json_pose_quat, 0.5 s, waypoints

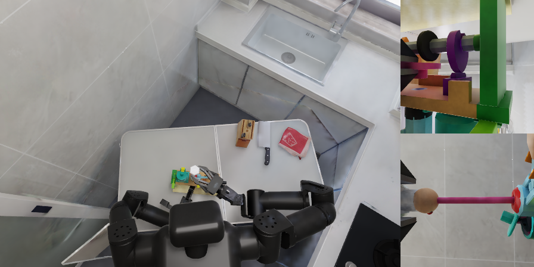R 280 -15 345, 63 77 4, -77 63 2, 42. L 258 9 93, 89 -46 -2, 1 -3 100, 8. Camera 76 -20 1373, 35 -2 -93, -8 -100 0
{"right": {"position": [0.280, -0.015, 0.345], "rotation": [0.650, -0.291, 0.627, 0.314], "gripper": 0.042}, "left": {"position": [0.258, 0.009, 0.093], "rotation": [0.594, 0.614, 0.365, 0.371], "gripper": 0.008}}

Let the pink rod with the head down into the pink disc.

{"right": {"position": [0.280, -0.015, 0.330], "rotation": [0.650, -0.289, 0.628, 0.314], "gripper": 0.030}, "left": {"gripper": 0.006}}
